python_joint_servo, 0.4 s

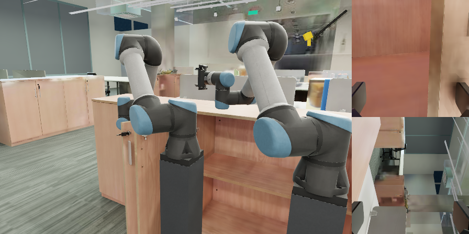R joints -141 -47 91 -225 -69 -90, 478 430 603, 49 87 0, 0 0 100, 85. L joints -124 -43 99 -56 -239 0, 412 869 336, 91 42 1, -42 91 0, 85. Camera -803 -215 678, 83 51 -22, 53 -85 0
right.servo_j([-2.458, -0.813, 1.594, -3.918, -1.204, -1.572])
right.gripper.move(0.085)
left.servo_j([-2.173, -0.749, 1.725, -0.985, -4.176, -0.002])
left.gripper.move(0.085)

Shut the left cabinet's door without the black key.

left.servo_j([-2.181, -0.738, 1.716, -0.981, -4.184, -0.001])
